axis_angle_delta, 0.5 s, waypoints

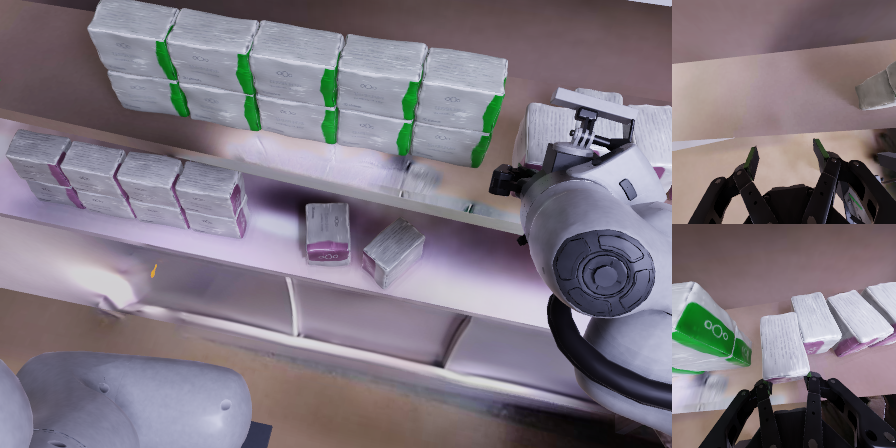R 373 -106 382, 73 -2 -68, -2 -100 0, 51. L 347 658 404, 48 0 -88, 2 -100 1, 88. Camera -120 53 1046, 49 10 -87, 21 -98 0

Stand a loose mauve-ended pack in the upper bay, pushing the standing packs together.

right position: 0.0 -4.7 -0.2; rotation: 0.09 0.23 0.97 0.3; gripper: 1.0
